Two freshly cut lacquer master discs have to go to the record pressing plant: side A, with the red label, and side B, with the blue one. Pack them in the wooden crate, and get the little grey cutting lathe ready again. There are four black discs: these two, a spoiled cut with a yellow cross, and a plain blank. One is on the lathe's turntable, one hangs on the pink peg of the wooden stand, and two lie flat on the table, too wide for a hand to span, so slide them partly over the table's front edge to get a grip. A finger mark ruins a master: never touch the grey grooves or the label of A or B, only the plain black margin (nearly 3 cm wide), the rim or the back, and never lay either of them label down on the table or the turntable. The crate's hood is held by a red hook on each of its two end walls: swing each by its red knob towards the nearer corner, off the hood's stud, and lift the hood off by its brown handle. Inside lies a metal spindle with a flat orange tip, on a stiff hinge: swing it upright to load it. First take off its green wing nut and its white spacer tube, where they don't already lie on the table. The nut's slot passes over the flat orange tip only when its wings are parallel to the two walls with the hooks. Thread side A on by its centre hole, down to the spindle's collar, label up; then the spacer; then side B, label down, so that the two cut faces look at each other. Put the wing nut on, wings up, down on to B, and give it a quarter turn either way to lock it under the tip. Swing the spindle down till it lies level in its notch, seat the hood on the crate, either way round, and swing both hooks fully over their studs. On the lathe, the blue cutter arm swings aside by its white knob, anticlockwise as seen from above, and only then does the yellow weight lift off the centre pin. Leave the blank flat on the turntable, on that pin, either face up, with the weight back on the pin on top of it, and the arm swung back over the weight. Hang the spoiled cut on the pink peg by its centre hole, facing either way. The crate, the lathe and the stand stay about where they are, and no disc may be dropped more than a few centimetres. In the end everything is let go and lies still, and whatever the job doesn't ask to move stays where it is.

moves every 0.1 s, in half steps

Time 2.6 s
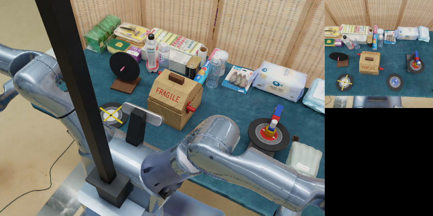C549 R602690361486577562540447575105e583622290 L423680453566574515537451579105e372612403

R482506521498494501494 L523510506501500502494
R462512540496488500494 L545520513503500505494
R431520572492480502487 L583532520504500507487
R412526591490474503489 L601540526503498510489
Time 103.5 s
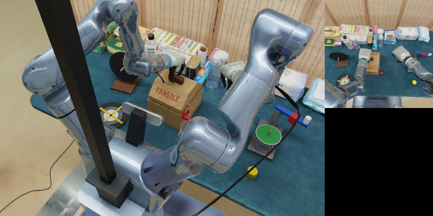C549 R564685428473596502488495599030e566582362 L519694456512599492555500583039e480588405

R495564464513528547500 L501502497500502500506
R486572464513530552500 L499492498
R478568471513530552500 L495480498
R467568476513530552500 L496452505
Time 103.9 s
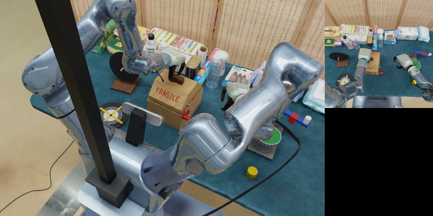C549 R561698422443579520514486598030e579603361 L518692456512599492556500583040e478586406

R462568479513530552500 L494436505
R450570486513530552500 L468458546501488493496
R444570491513530552500 L440488585502476487500
R430568496513532552500 L421530600501476488500
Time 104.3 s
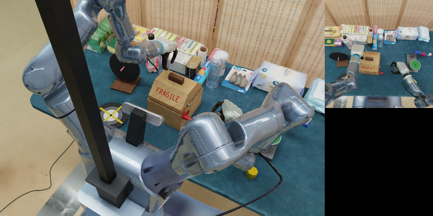C549 R551712420425551542541487590030e582631356 L510686468519598494547496588040e471583411

R425568498512532550500 L431554592498484488500
R433556501510524542500 L439580581491488487500
R449542502508518529500 L448594574487492484500e434588595
R474520502506510515500 L473608552481494481500e432600582
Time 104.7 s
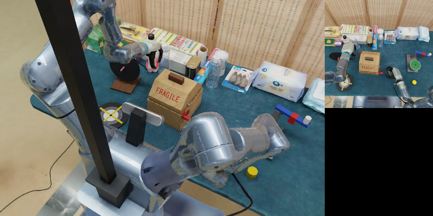C549 R539722420422527557557494582031e576652351 L499702485531595490538497592040e461598429

R491506500 L495616534475496477500
L514598511476498479500
L517576498478500484500
L517538493489502492500
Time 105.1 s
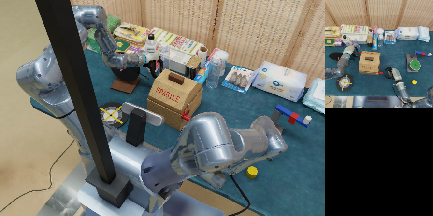C549 R539722420422526557558494581031e575653351 L501720488544587477537506593040e452614437

L503512496
hold
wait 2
R486502512 L514508493
R473506521499498498500 L527518486497500499500
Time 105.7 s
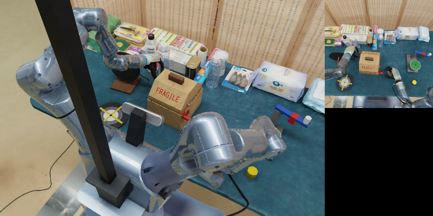C549 R538723421423526558558494581031e574654351 L503721487544587477537506593040e453616437

R467500524 L527516479
R474494523 L523506479
R486478516 L512484485510500493500
R494466510 L501468488520500487500
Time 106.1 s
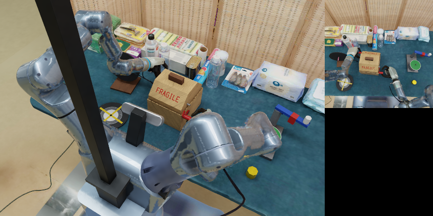C549 R534720425422527557557494582031e573653354 L507721484546586480537502593040e455619436

R507458514 L489462488530500480500
R513456520 L486460482537500476500
R514464522 L484474474534500478500
R512472523 L485480476528500481500
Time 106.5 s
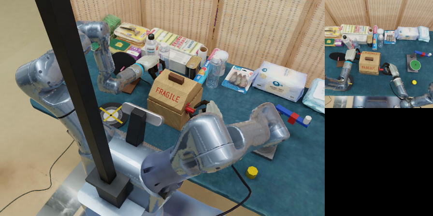C549 R536712429422526557558494582031e576646356 L504713480560580500535474590040e453627436

R506486512 L490492485515500490500
R502496504 L495500494
R500496504
R500496504
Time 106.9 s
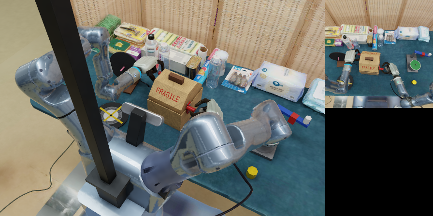C549 R537712430422527556557495582031e576645357 L503713479562578503534469589040e452631436

R500496504
R500496504
R501496502
R501496502
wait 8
R505502488502500499500 L502500508
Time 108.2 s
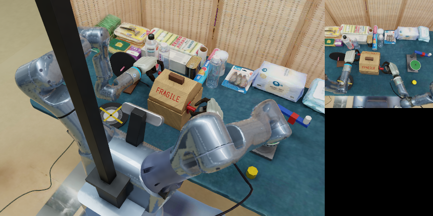C549 R537711430422526557557494582031e577644356 L503713479562579503534469589040e452631436

R509502475 L503500514
R524506467 L481488519
R532504466 L456474523
R522506477 L441440535503492523496
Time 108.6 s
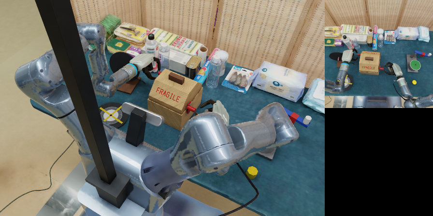C549 R542709426422526558558492581031e579643353 L497710482558581503535472589040e450625437

R503510489 L442410541502484544500
R495508494 L441398547501484545500
R496510493 L427416538496484545500
R496510493 L407440534491486543500
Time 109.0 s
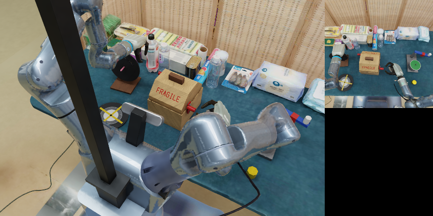C549 R542709425422526558558492581031e580643353 L485695490530595507534482592039e452599434

R495510494 L403452535486490539500e466402468
R497506495 L395478541480496535500e447432480
R498504496 L403492548476502528500
R499504498 L423506547477506521500
